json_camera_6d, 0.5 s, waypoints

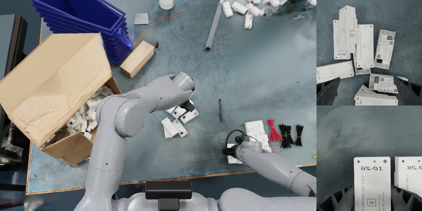R 368 229 1197, -1 15 99, 100 0 1, 38. L 109 -2 1134, 12 24 96, 69 68 -26, 62. Camera 1220, 1 -36 -93
{"right": {"position": [0.368, 0.229, 1.197], "rotation": [0.002, -0.988, 0.153, 1.000, 0.004, 0.010], "gripper": 0.038}, "left": {"position": [0.109, -0.002, 1.134], "rotation": [0.715, -0.694, 0.085, 0.689, 0.677, -0.260], "gripper": 0.062}}

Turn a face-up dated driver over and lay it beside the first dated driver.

{"right": {"position": [0.366, 0.232, 1.202], "rotation": [-0.005, -0.987, 0.159, 1.000, -0.003, 0.013], "gripper": 0.050}, "left": {"position": [0.107, -0.005, 1.135], "rotation": [0.714, -0.695, 0.083, 0.690, 0.678, -0.253], "gripper": 0.062}}
